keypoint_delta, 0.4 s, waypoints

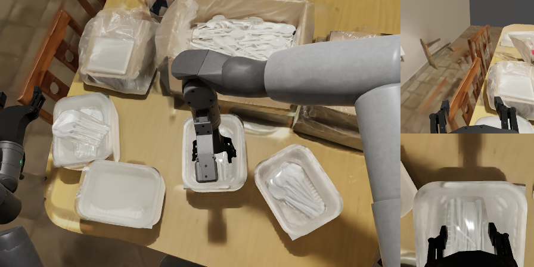R -38 843 220, 6 94 -33, -100 4 -7, 63. L -453 680 333, -14 26 96, 99 0 14, 72. Camera 916, -8 94 32, 100 9 0

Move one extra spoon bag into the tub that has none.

R500497501510501500491501499 L500500500500500500500500500
